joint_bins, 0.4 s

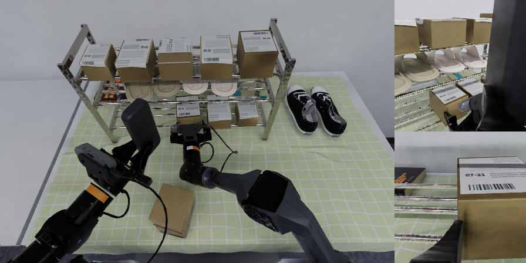R joints 52 134 -87 68 -53 -44, 474 54 119, 97 7 -21, 7 -100 0, 89. L joints -32 44 -28 4 -14 -4, 258 146 333, 85 -52 0, -52 -85 1, 24. Camera -5 7 749, 58 3 -82, 0 -100 -3

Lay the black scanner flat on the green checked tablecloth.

136 68 167 135 147 120 230 128 128 128 128 128 128 0
